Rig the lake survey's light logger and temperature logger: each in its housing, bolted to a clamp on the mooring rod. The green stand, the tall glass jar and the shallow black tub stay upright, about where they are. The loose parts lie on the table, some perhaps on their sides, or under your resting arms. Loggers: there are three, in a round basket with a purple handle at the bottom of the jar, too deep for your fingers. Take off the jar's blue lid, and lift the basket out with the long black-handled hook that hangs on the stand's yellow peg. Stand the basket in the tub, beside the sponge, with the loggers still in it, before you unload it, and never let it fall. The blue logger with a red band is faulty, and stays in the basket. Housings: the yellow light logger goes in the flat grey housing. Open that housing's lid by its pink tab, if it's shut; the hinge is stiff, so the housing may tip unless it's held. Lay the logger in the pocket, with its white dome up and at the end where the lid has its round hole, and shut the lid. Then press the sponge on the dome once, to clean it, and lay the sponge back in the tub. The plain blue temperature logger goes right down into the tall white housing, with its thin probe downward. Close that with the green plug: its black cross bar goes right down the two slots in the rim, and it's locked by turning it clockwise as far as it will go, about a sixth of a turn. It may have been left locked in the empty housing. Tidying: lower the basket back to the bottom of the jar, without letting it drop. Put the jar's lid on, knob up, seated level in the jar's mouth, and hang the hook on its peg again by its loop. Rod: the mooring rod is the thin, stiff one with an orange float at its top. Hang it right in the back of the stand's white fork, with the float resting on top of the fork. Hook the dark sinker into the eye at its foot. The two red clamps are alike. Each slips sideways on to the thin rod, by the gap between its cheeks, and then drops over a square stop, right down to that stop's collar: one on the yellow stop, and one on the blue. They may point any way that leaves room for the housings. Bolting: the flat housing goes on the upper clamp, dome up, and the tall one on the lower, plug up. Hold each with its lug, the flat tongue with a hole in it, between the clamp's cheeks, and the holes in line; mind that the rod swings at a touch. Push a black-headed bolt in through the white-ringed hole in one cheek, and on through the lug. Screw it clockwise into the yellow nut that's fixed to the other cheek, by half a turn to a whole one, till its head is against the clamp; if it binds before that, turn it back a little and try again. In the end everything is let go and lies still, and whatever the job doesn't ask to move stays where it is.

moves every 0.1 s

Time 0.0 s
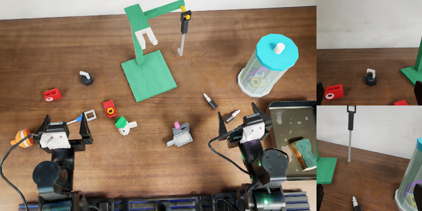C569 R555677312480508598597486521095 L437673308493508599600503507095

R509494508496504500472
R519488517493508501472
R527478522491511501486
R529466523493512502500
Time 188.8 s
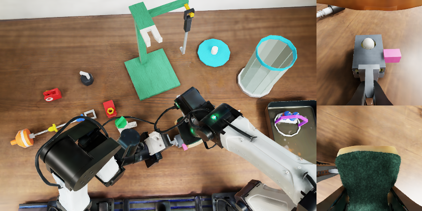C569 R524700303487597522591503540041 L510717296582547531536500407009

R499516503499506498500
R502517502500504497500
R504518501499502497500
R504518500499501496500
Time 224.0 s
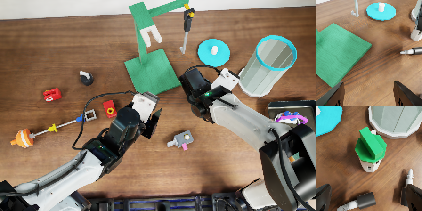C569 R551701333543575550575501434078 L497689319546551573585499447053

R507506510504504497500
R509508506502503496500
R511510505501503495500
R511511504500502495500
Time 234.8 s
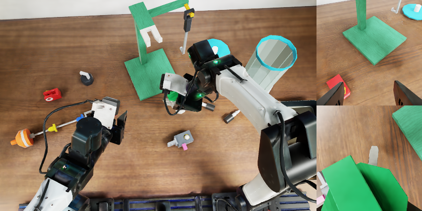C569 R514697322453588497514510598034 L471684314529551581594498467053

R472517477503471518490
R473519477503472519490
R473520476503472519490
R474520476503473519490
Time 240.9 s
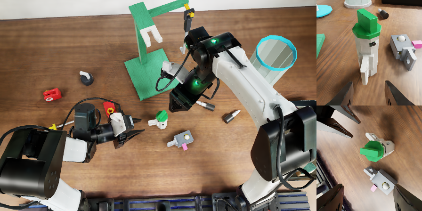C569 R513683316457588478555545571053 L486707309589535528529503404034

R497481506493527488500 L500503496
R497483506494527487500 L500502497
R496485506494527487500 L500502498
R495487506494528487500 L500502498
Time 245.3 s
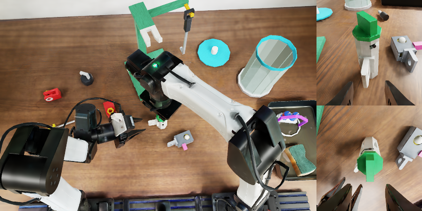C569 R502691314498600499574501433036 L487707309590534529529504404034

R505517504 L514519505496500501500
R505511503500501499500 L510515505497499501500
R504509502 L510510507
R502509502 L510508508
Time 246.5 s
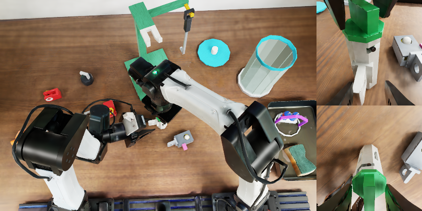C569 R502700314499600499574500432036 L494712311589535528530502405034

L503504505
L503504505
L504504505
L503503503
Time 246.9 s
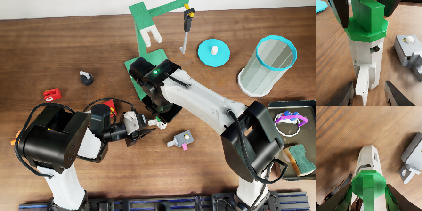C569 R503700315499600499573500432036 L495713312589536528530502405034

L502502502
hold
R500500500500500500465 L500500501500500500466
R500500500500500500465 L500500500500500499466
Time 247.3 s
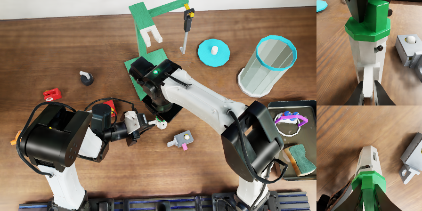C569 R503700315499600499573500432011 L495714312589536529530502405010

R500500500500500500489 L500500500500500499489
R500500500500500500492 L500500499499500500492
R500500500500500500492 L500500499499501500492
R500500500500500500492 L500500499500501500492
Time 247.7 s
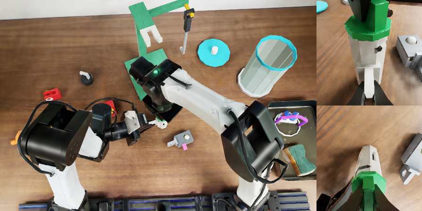C569 R503700315499600499573500432010 L495714312589535529530502405009

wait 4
R498500499500497498492
R497499499501494496492
R498499500501476496492
R497499502501459497492
R497499502500446497492
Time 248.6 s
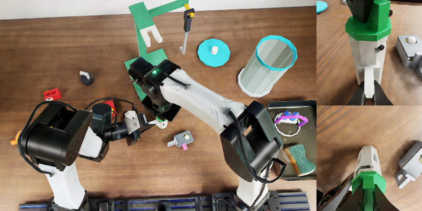C569 R503701315501600499586499449010 L495714312589535528530502405009

R497499502500440497492
R497499501500437497492
R497499501499435497492
R497499502501445499492
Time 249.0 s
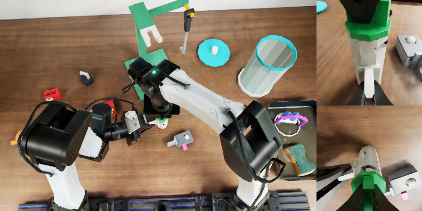C569 R504700315502600499600498503010 L495714312589535528529502404009

R496499503502455500492
R498499501502471500492
R499499500502482500492
R499499500502490500492
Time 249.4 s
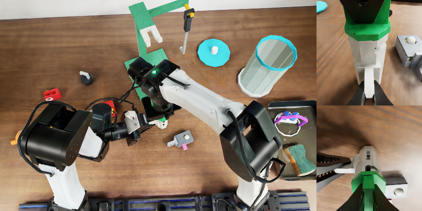C569 R504701315502600499595498530010 L495714312589535528529502404009

R499499500501494500492
R499499500501495500492
R499499500501496500492
R499499500501497500492
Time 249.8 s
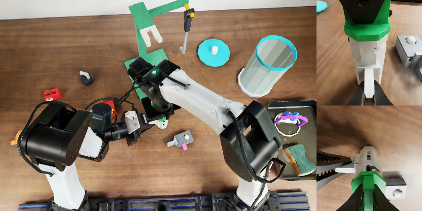C569 R504701315502600499594499533010 L495714312589535528529502404009

hold
hold
R497495501502498501492
R495492503503499502492
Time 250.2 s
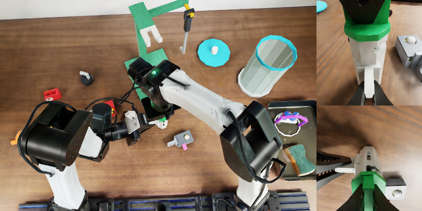C569 R504701315502600499594498534010 L495714312589535528529502404009

R494488504503500502492
R493484504503502502492
R493480504503503503492
R492475505503505503492
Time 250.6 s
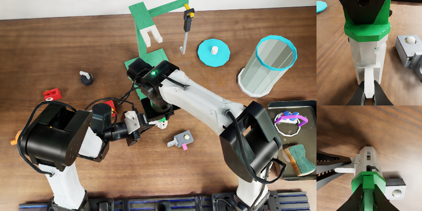C569 R504700315503600500594497533010 L496713312589535528529502404009

R491469506504506504492
R490465508504506504492
R493466505503505503492 L498504501
R497469503502505502492 L498505501498498501492
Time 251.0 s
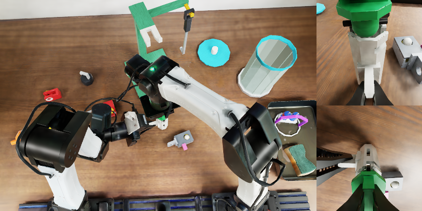C569 R504695314504600499595496532010 L496713311590535527528502404009

R498477502502505502492 L499503502
R497482502502505503492 L500500504
R494483503502505504492 L500499504
R494483503502505505492 L500500504
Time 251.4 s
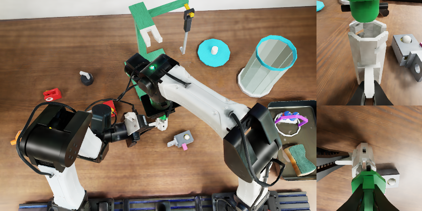C569 R504694314506600499595495532010 L495714311590535527528502404009

R494483503502505505492 L500500504
R494484503502505505492 L500500504
R495486502502505504492 L500499504
R496490500501504503492 L500499503
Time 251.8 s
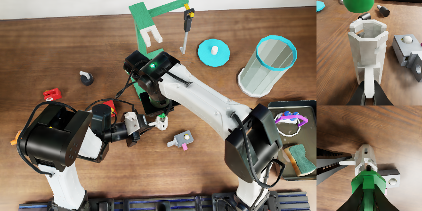C569 R503691315504600501596496529010 L495714311590535527529501404009

R497493499500502503492 L501499503
R498496499
R499498499
hold
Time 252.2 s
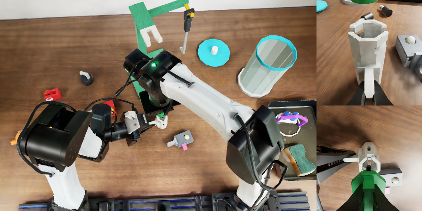C569 R503690315502600501596498528010 L495714312589535528530501405009

hold
hold
hold
L500500499500501500540
L500500499500500500540
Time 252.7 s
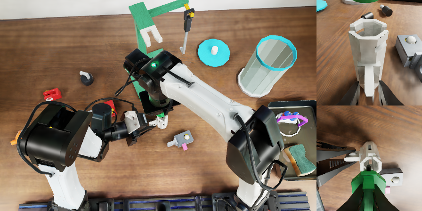C569 R503690315502600501596498528010 L495714312589536528530501405034

L500499499501501500528
hold
hold
hold
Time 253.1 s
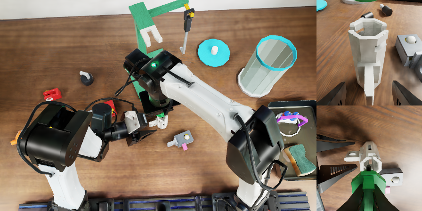C569 R503690315502600501596498528010 L495714312589536528530501405049

hold
hold
hold
hold
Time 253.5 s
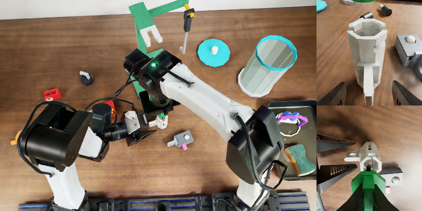C569 R503690315502600501596498528010 L495714312589536528529502404049

hold
hold
hold
R515500500 L496498498500498500500
R530500501501498500492 L491496497
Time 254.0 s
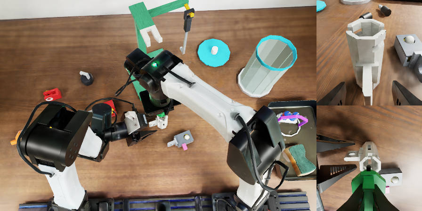C569 R504689315501600501596498528010 L495714312589536528529502404049

R543506496500497500492 L486491496501498499500
R546514493499497500492 L481485498504498499500
R543520490497496499492 L481482498506499499500
R541524488496496498492 L482486494504500500500
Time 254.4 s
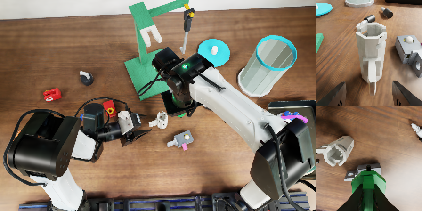C569 R519690314499600503596500528010 L490710312589535530531503405049

R540527486496496499492 L482490491500501500500
R540528485496497499492 L483493490498502500500
R538530484496498499492 L489494494
R537532485496498499492 L495493498504502499500
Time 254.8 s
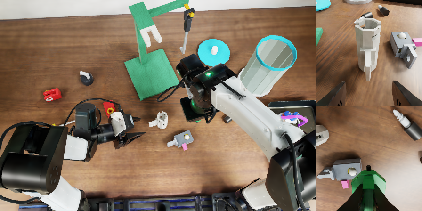C569 R531696312499600503596500528010 L486709309589537527530499405049

R536534484496499499492 L498495500504501499500
R533536483496499498492 L497496501
R527535483496499498492 L497497501
R522532483496499498492 L497497501
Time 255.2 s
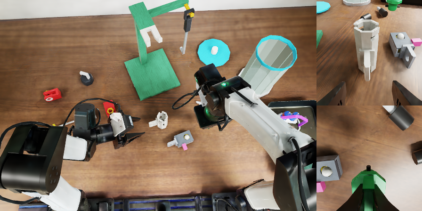C569 R541705309499600503596500527010 L486708309589536527529500404049

R518527485496499498492 L498497501
R512525488496499498492 L499498500
R507524491497499499492
R505524490496499499492
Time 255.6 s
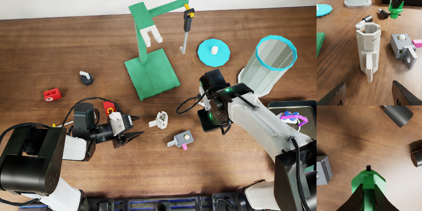C569 R543709308499600504596500527010 L485707309589535528529502404049

R505524489495500498492 L500501498
R505524489494500498492
R505523488494500498492
R505524487493500498492
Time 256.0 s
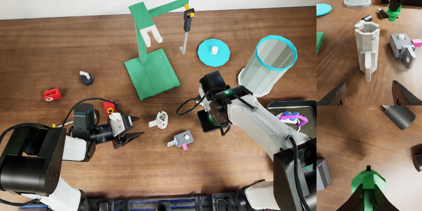C569 R543711309499600506596500528010 L485708309589535528529501404049

R505525487493500498492
R505525487493500498492
R506523486493500497492
R506519487493500498492
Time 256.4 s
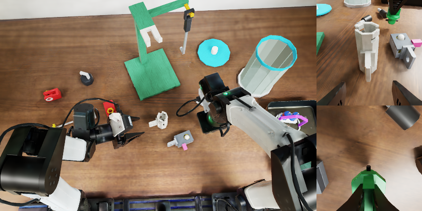C569 R543713308499600505596500528010 L485708309589535528529501404049

R505518488494500498492
R505517488494500498492
R505517487494500498492
R505517487493500498492
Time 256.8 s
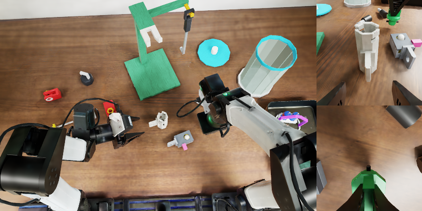C569 R544715307499600504596499528010 L485708309589535528529501404049

R504514489494500498492
R502508494497500499492
R501503497
hold
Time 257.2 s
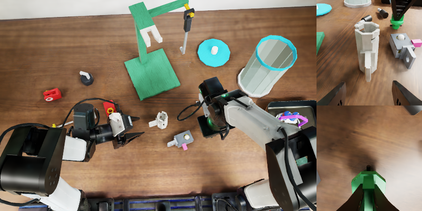C569 R545718305501600500596499528010 L485708309589535528529501404049

hold
R500500500500500500520
R500500500500500500520
R500500500500500500515
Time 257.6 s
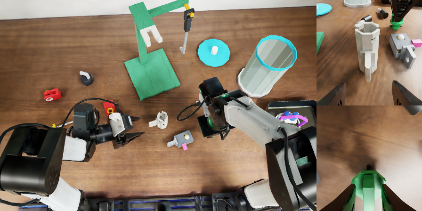C569 R545718305501600500596499528028 L485708309589535528530501404049

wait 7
R498494505502500501500
R495487510505500502500
R494479512506500502500
R493471515507500503500
R492463515508500503500
R492460514508500503500
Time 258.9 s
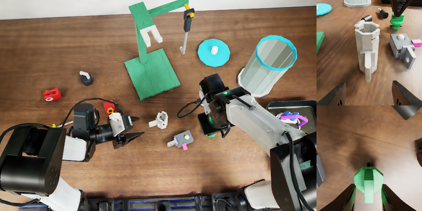C569 R544713306500600501596499528028 L485708309589535528530501404049

R493460511507500503500
R494460510506500503500
R508467506503501501500
R523473503500503500500
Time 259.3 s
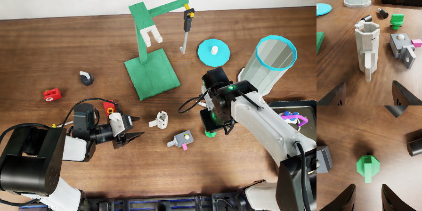C569 R546705306500600500596500527028 L485708309589535528530501404049

R534478500497504499500
R523481504
R523485504500502500500
R528488499498504500500
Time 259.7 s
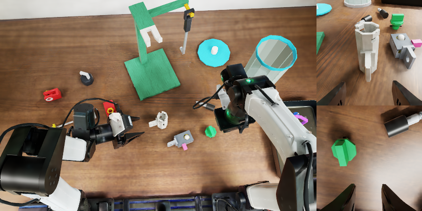C569 R556703303502600491598500520028 L485708309589535528530501404049

R537489495495507499500
R528490498496504499500
R529492501497505500500
R534495501497508500500
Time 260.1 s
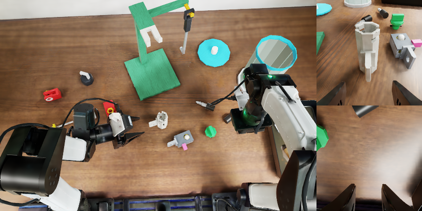C569 R567702299500599483599502510028 L485708309589535528530501404049

R538497499496510500500
R539495502497511500500
R541493506497512499500
R540492508499511499500
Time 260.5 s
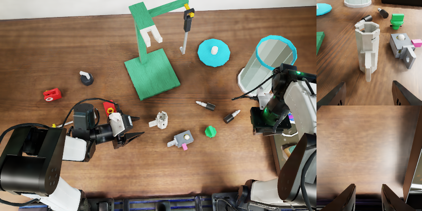C569 R580702298495597478600504493028 L485708309589535528530501404049

R540489511499510499500
R541485512500509499500
R543483514500509499500
R542479516500507498500
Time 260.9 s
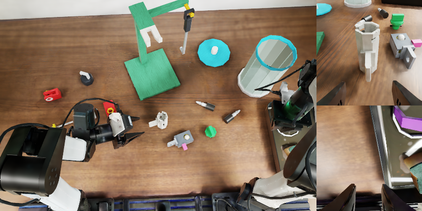C569 R592699300490597477598505479028 L485708309589535528530501404049

R540477518500504498500
R539476520501503498500
R538476524501500498500
R537477527501497497500
